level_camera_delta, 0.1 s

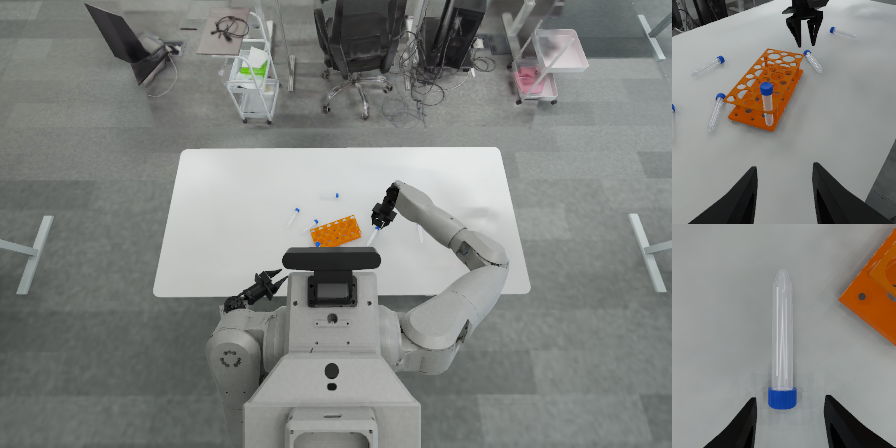R 192 1275 453, -25 88 -40, -86 -1 51, 41. L -207 1132 199, 71 37 60, 65 0 -76, 34. Camera 1321, 0 94 34, 100 0 0

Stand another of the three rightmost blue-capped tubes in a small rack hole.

R501513496499500499501 L500500500500500500501
